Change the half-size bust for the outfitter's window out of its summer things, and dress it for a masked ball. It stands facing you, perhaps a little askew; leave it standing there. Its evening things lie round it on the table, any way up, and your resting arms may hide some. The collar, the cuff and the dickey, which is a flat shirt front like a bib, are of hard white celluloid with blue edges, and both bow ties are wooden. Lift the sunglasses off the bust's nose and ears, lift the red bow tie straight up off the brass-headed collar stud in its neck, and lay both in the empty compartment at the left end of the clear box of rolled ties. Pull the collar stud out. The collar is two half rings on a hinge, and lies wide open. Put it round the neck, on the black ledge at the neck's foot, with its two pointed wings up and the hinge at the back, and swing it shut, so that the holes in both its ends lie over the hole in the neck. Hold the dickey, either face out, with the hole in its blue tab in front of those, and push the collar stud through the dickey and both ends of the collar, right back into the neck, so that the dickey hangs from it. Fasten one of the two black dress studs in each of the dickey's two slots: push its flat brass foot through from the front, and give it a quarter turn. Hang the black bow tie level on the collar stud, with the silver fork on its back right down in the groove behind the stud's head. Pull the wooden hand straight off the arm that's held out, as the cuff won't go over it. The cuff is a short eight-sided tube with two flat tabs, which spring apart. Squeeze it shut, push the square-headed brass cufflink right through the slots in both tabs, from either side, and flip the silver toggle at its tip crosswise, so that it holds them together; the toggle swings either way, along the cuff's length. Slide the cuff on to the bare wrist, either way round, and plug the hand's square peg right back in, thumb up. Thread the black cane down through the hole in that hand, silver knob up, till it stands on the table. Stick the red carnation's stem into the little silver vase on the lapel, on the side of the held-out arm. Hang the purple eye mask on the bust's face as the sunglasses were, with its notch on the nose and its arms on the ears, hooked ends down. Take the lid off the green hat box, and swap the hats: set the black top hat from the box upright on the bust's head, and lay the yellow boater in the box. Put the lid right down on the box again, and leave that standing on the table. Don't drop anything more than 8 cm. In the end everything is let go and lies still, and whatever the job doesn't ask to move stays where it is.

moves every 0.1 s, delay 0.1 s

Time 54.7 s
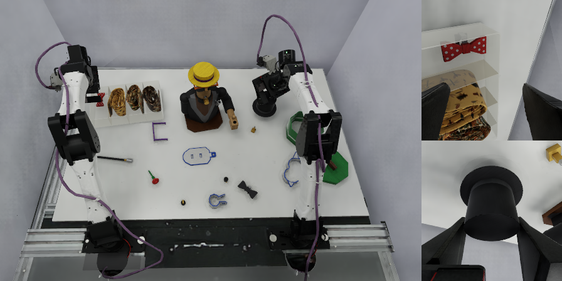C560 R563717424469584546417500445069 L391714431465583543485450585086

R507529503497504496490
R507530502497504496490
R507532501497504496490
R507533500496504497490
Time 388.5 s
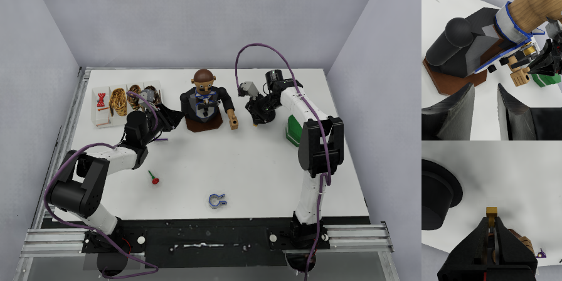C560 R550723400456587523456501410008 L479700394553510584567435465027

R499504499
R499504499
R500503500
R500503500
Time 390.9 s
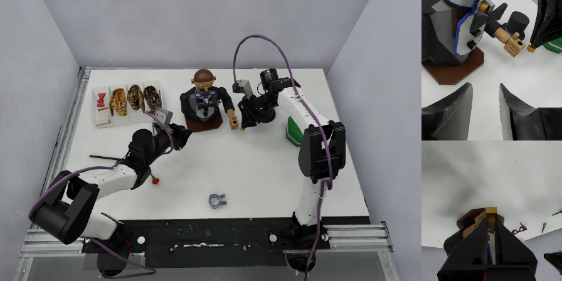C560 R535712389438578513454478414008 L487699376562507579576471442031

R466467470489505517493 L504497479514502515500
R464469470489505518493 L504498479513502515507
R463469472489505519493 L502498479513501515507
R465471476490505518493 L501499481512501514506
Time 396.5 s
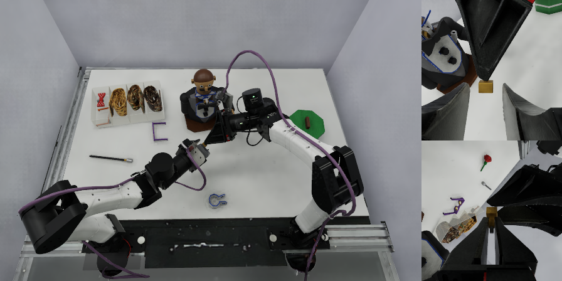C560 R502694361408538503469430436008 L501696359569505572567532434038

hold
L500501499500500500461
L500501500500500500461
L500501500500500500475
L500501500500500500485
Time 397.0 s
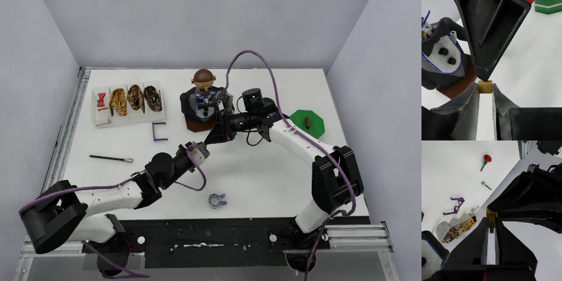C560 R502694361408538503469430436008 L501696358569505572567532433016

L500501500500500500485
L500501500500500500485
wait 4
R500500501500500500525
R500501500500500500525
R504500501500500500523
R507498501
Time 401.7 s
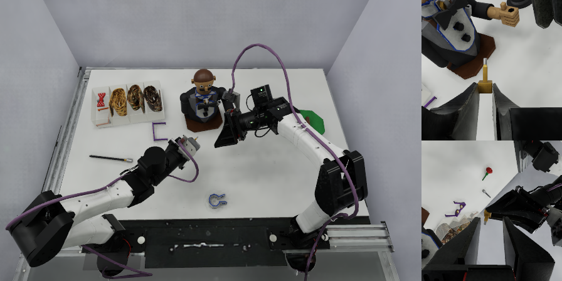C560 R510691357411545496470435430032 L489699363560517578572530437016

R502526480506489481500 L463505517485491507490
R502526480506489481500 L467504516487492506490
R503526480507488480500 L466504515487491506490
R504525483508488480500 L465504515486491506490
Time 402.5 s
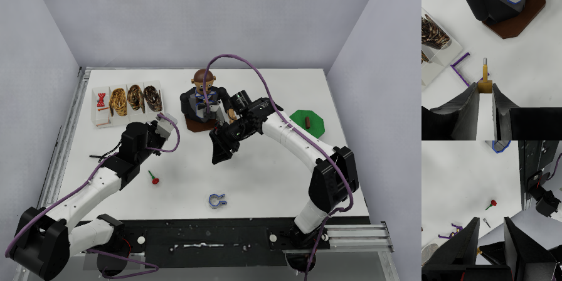C560 R508700347429568485473453416038 L465701373539541582582525449016

R506522485508489480507 L469506516488493506490
R506524482509487478507 L473505514489495506490
R506525480510486476511 L484503510493498505490
R507526480510485475507 L492500507496500503490
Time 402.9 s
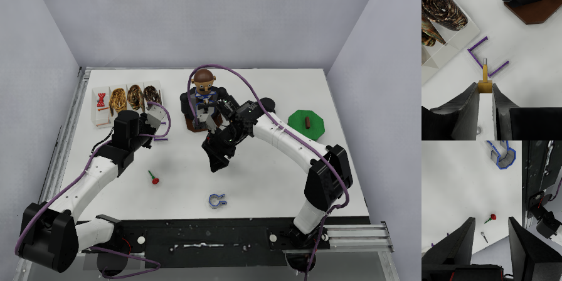C560 R508704342441579483478463410049 L454703378529551581586523454016

R509526481511486475511 L500499503498501502490
R510525483511486475507 L502498503
R511523484511487476511 L501497504
R511522486511487476507 L502496504
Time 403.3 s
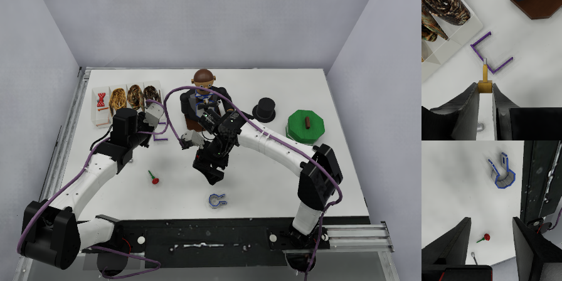C560 R507710335460590482487475404061 L453703378528553580586523454016

R511523484512487475507 L501496504
R511524482512485474500 L501498503
R512523482513485474500
R513520484512486476500
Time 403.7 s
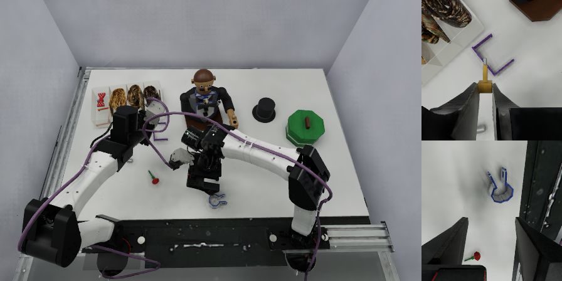C560 R506716329480597486498485401068 L453702379528553580586524454016

R514515490511489479500
R513511494511491481500
R512509497510491482500
R512508497510492483500
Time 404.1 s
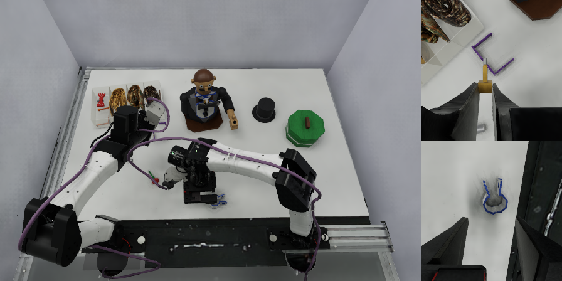C560 R506721324496600491509492401068 L453703379528554580585524454016

R512507496509492484500
R513505498508494487500
R512504498507494488500
R510504498507494488500
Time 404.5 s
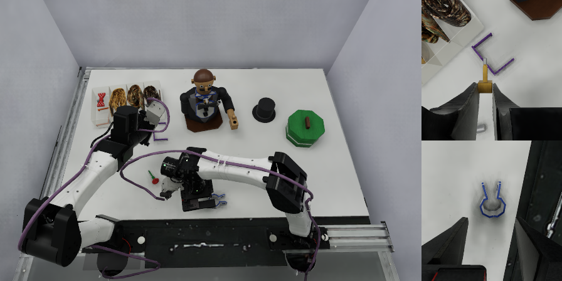C560 R506724322506600496515495401068 L453703379528554580585524454016

R510504498507494488500
R510504499506495489500
R511501501505497491500
R512499503505499493500
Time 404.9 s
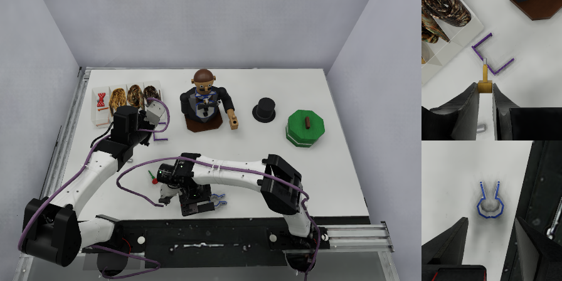C560 R506725320511599499519497402068 L453703379528554580585524454016

R511498503504499494500
R511499503504499494500
R510499502503499494500
R508500500502499495500
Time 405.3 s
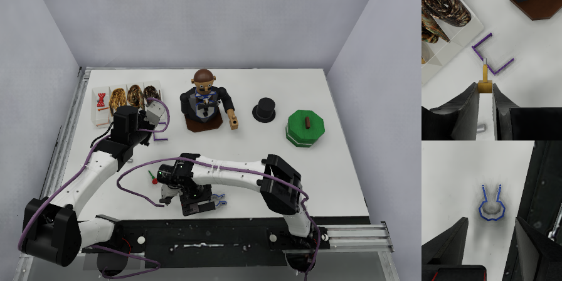C560 R507725321513599501519499402068 L453703379528554580585524454016

R505501499501499497500
R502501499
R501502499
R501502499
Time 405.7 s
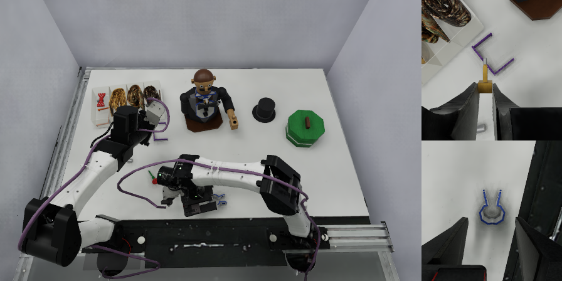C560 R508724321516599503521500402068 L453703379528554580585524454016

R501502499
hold
hold
hold
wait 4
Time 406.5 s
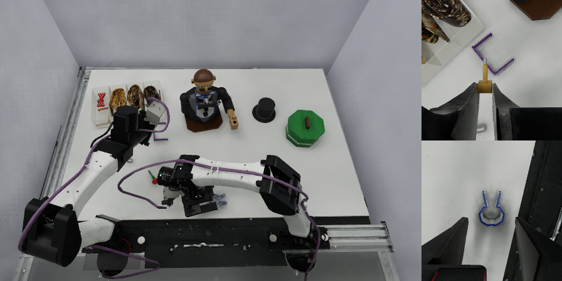C560 R509725321517599503521500402068 L453703379528554580585524454016

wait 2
R498504501
R497508502
R498514502501501501500
R498519503
R498515503
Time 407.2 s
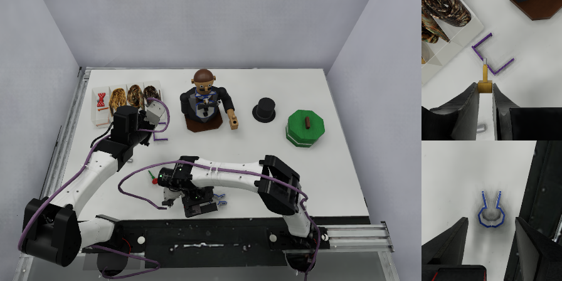C560 R509727321517598503521499402068 L453703379528554580585524454016

R496514503
R495512503
R497512502
R497509502
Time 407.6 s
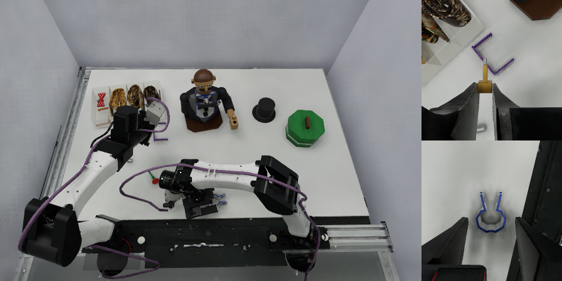C560 R509731321517598503521499402068 L453703379528554580585524454016

R498508502
R498508502
R499510502
R499510502
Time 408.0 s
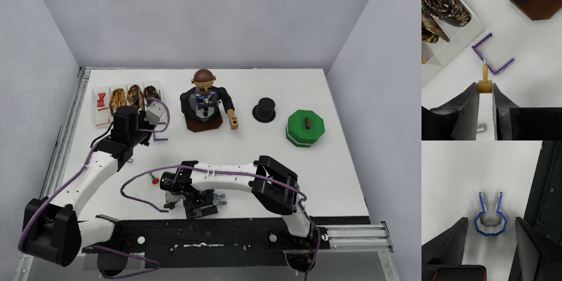C560 R509734321517598503521499402068 L453703379528554580585524454016

R498507502
R498504501500500501500
R498501501
R498501501
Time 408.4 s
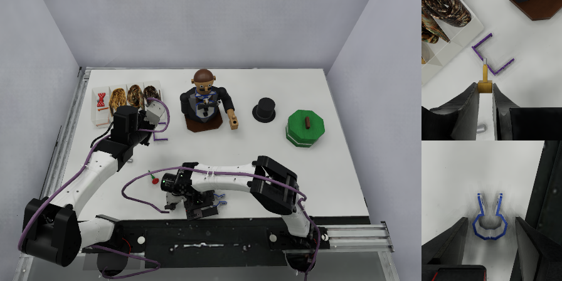C560 R510736321517598503521500402068 L453703379528554580585524454016

R499501502
R499501502
R499501502500500500460
R499500502500500500460
R499500501500500500460
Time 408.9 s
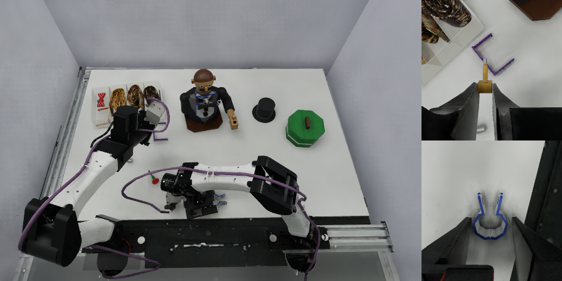C560 R510736321517599503521500402047 L453703379528553580585524454016

R499500501500500500465
R499500501500500500466
R499500501500500500466
hold
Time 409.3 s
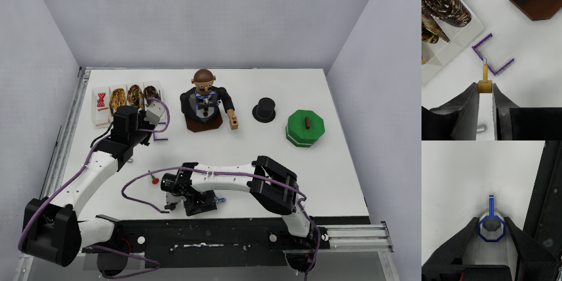C560 R510736321517598503521500402036 L453703379528553580585524454016

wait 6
R500495501
R501491500
R501484500
R501476500
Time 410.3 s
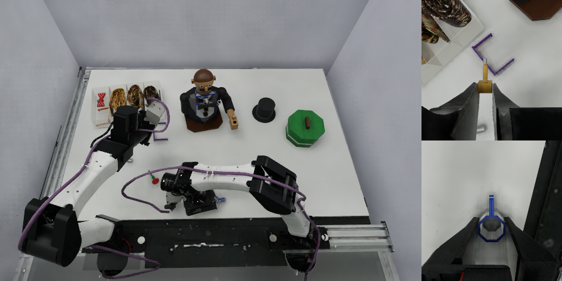C560 R510736321517598503521499402036 L453703379528553580585524454016

R500469499
R501464499
R503470498
R505477497
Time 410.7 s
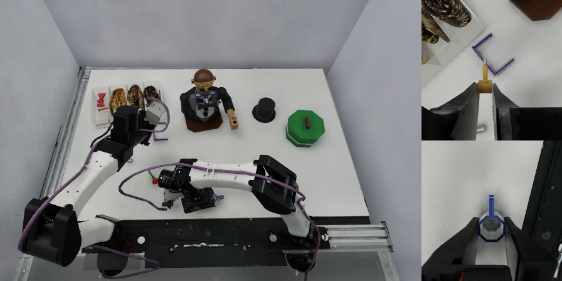C560 R508732322517599503521500402036 L453703379528553580585524454016

R507483497
R506485497
R504485497
R503486498
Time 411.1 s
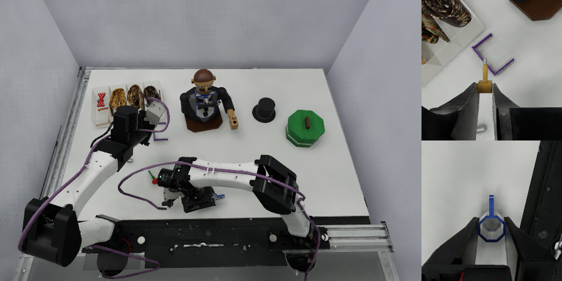C560 R509729322518598503521499402036 L453703379528553580585524454016

R502486498
R501488499501500503490
R499492499
R499497499
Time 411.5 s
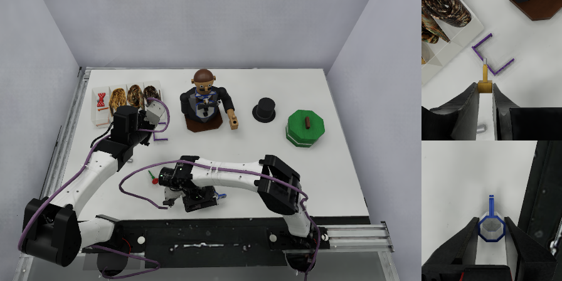C560 R509726322517598503521500402036 L453703379528553580585524454016

R500502499
R500504499
R500504499
R500504499
R500504499
R500504500
R500504500
R500504500
R500504500
R500503501499502500490
R500502502498504501490 L500500499
R499500504497507502490
R499498506496510503490
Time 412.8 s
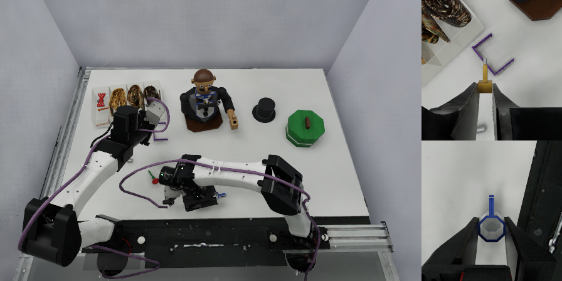C560 R509725322516599503521500402036 L453703379528553580585524454016

R497495509493515506490
R495491510491519508490
R492487512489522511490
R491484513488524512490
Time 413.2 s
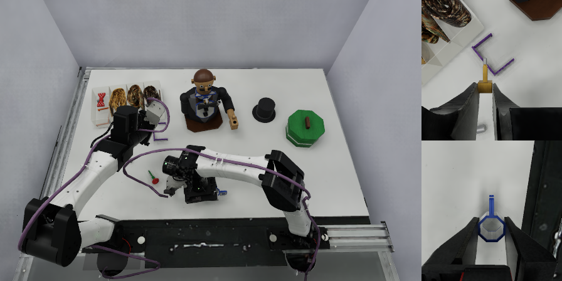C560 R510724326512599497508496400036 L453703379528553580585524454016

R491483512487525513490
R491481511486526513490
R491482508485526513490 L501499499500501502490
R490482507485526514490 L503499497501503504490
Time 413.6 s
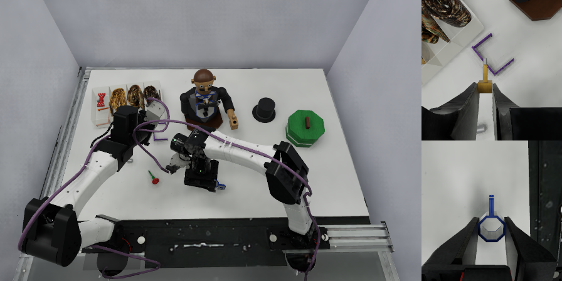C560 R508721332499599487484487402036 L453703379528553580585524454016

R489482506486524514490 L505499495503504507490
R488481506486524514490 L506498493504506510490
R486479509488523515490 L509497489506508514490
R484476512488524516490 L508499487507510518490
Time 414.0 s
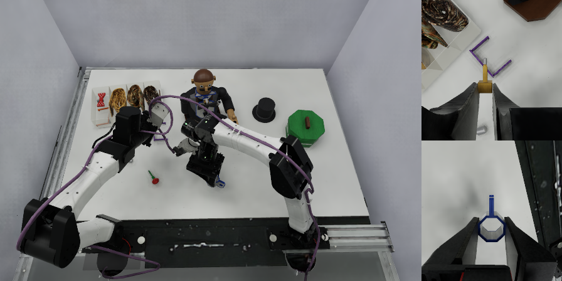C560 R508719335486596477463473411036 L456701378530552580582529450016

R483475514489524517490 L509501484508511522490
R482474514489524518490 L509502483509512525490
R482474514490523518490 L510502482510512526490
R482473513491523518490 L510502481510511527490
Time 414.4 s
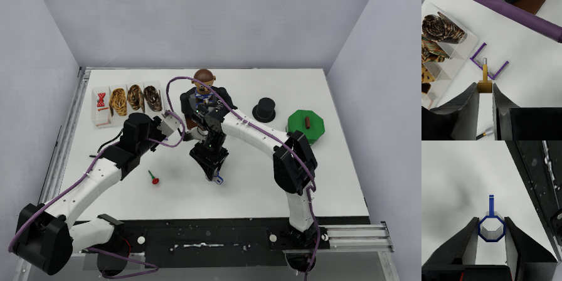C560 R507716340472592472447460425036 L463699374534550580568546443016

R483472513491522517490 L507502483511511528490
R484471512492521517490 L505502485511510528490
R485470514491522518490 L501503487511510528490
R486469517490524518490 L501502488511509527490
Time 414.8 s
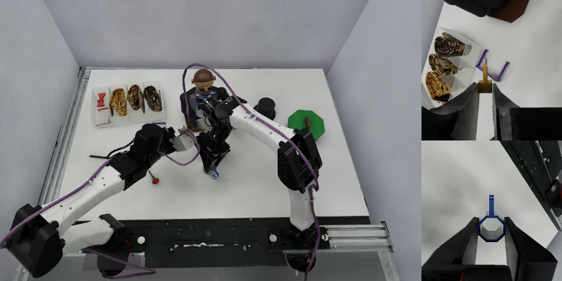C560 R505713345457586472437450441036 L469698368535549580546566440016

R486468518489525519490 L502501488511509526490
R486467519489526519490 L503500488511509525490
R487468515489525520490 L504500487511510525490
R487467514489525520490 L504500487511510526490
